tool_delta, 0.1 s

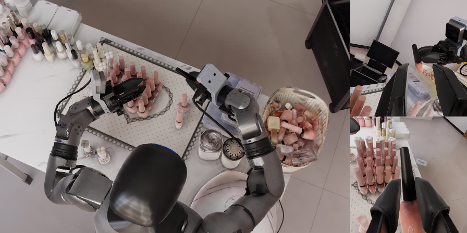R 38 1131 549, -73 34 59, 57 -15 80, 16. L -85 1124 528, 89 -22 39, 27 -44 -85, 26. Camera 1320, 0 93 37, 100 0 0

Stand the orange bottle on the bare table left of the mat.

R515484513503505483484 L496504532496496496499
